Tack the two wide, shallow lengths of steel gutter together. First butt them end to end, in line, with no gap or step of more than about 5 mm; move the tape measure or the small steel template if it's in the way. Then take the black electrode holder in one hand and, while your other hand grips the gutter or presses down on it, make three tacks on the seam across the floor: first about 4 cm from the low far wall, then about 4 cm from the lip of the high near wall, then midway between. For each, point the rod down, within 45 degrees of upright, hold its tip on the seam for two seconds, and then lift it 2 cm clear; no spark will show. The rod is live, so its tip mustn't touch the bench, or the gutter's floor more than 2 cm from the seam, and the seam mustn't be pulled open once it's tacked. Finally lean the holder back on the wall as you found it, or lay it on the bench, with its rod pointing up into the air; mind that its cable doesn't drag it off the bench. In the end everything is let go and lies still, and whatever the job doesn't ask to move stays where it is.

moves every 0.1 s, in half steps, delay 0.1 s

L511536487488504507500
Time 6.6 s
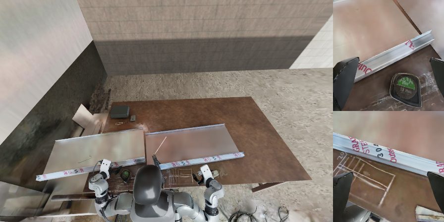C549 R550718314464561571589501545082e555714251 L415722323530559575594494467082e413720262

L523574477475506513500
L530598468467510520500
L534600468467512524500
L530590470471512522500
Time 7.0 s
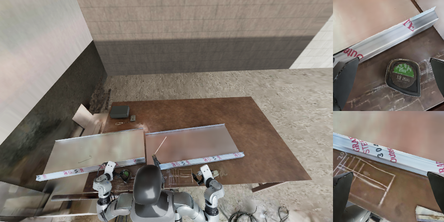C549 R550718314464561571589501545082e555714251 L418734319528571564593495465082e415722259

L529580474473510518500
L521558483481508513500
L515544485484506509500
L507524490492504506500
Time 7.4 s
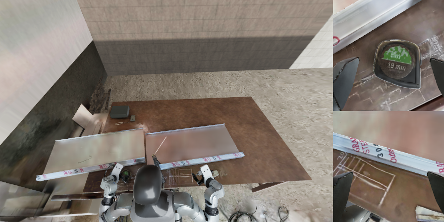C549 R550718314464561571589501545082e555714251 L422747315524582552592499460082e417723256

L504512494
hold
hold
hold
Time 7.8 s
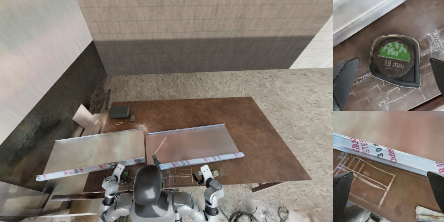C549 R550718314464561571589501545082e555714251 L423749314523584549591499459082e417723255

hold
L506522504
L508544508
L511556509
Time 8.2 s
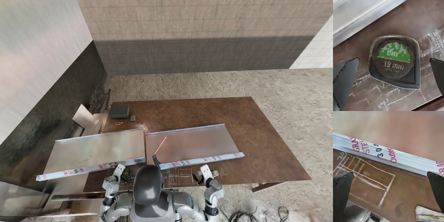C549 R550718314464561571589501545082e555714251 L423751315522584550591500459082e418724255

L508552508
L506540506
L504530504
L502516502
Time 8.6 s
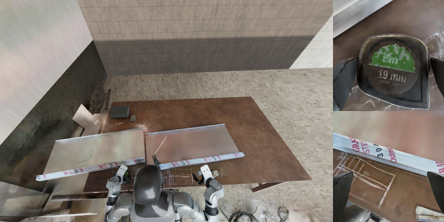C549 R550718314464561571589501545082e555714251 L425759316522584550591500459082e422727254

L502508500
hold
hold
hold
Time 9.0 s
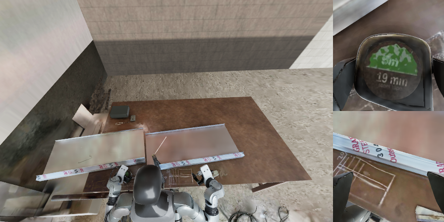C549 R550718314464561571589501545082e555714251 L425760316522584549591500459082e423727254

L500502500500500498460
L500502500500500498460
L502502500500500498460
L502502498498498498460
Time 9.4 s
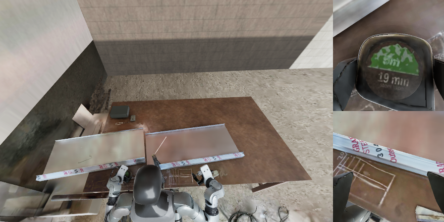C549 R550718314464561571589501545082e555714251 L425760317522584550591500459079e423727254

L502502498498498498460
hold
hold
hold
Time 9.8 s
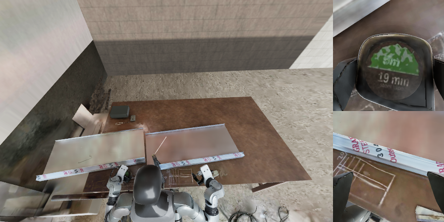C549 R550718314464561571589501545082e555714251 L425760317522584550591500459079e423727254

hold
L504490496500508500490
L508478492500516500490
L517474477500544500490
L525472473504566500490
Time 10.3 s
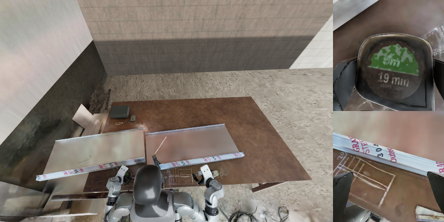C549 R550718314464561571589501545082e555714251 L426760314525585546589498455079e421726253

L530478470508584502490
L534484468508588500490
L532492470508586500490
L529498472508580500490
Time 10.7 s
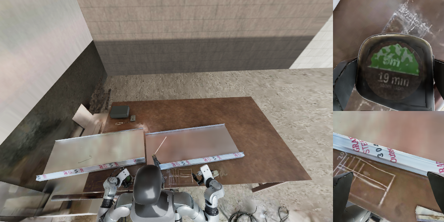C549 R550718314464561571589501545082e555714251 L430758307543585530560497420079e417719249

L521506479506560500490
L515512485504540500490e478474507
L508510494504520500490e480476507
L504506500504510498490
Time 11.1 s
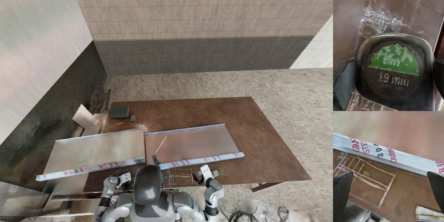C549 R550718314464561571589501545082e555714251 L433760303550585516532498405079e414716249

L506500504504504496490
hold
hold
hold
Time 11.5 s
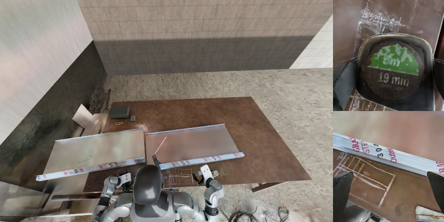C549 R550718314464561571589501545082e555714251 L434760304552584516530500404079e413714250

L500498500500502500514
hold
hold
L500496504
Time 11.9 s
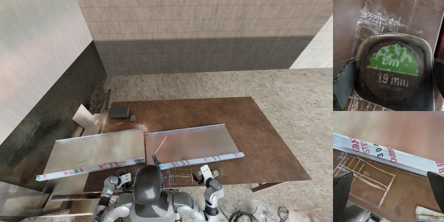C549 R550718314464561571589501545082e555714251 L434760303552584515530499404081e412714250

L500498504
L500498502
hold
hold
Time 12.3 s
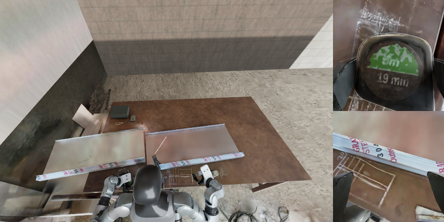C549 R550718314464561571589501545082e555714251 L434760303552584515529499404081e412714250

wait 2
L498478502
L498458502
L500442502
L500438500
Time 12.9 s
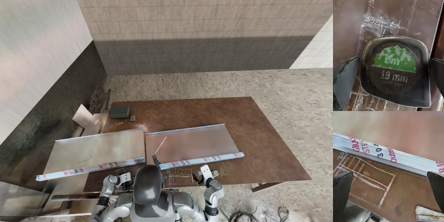C549 R550718314464561571589501545082e555714251 L434756304552584515528500404081e411712251

L473448520500500508500e473456518
L444458539501500518500e466448536
L417470557501502524500
L407474565503500526500
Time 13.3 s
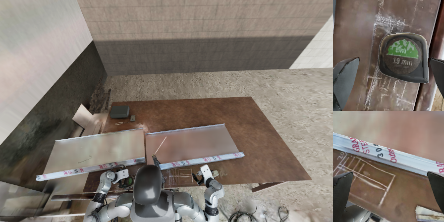C549 R550718314464561571589501545082e555714251 L428747308546588514526502403081e407705255

L399482566502502528500
L397492562500502530500e486448565
L393506562500502532500e492454569
L393514560500502530500
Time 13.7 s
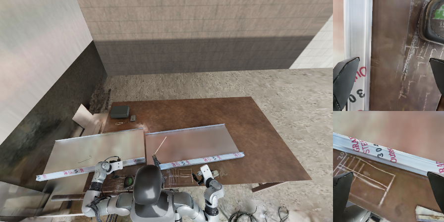C549 R550718314464561571589501545082e555714251 L412743321530594516522509403081e404699266

L407522549497500524500
L410530533491500527500
L429528516489500523500
L442520509493500518500
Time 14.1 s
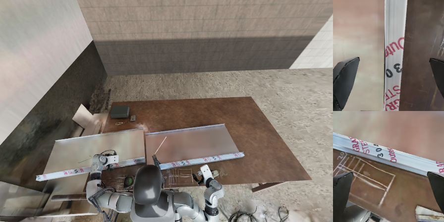C549 R550718314464561571589501545082e555714251 L398744332518597518518515403081e405699278

L464512500495498512500
L482506499496498506500
L492502498
L496498502
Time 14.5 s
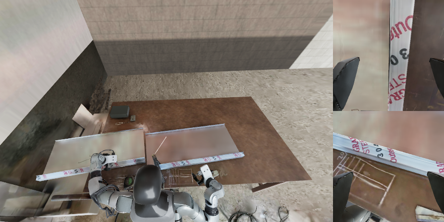C549 R550718314464561571589501545082e555714251 L393746332512598515518513402081e406700282

L496496502
L496496502
L498498502
hold
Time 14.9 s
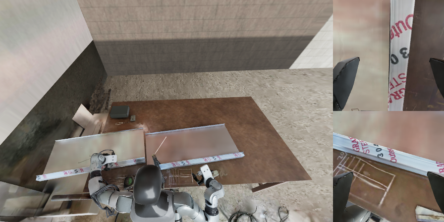C549 R550718314464561571589501545082e555714251 L393746332512598515518513402081e406700282

hold
hold
hold
L500520498496500500481
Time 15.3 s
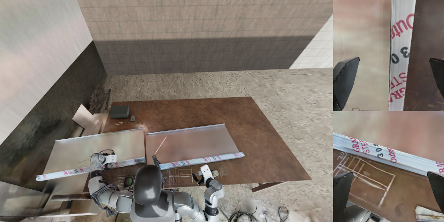C549 R550718314464561571589501545082e555714251 L393746332511598515518513402081e406700282

L500540494492500498481
L500550492492500498488
L497546490492500500500
L498534492492500500500
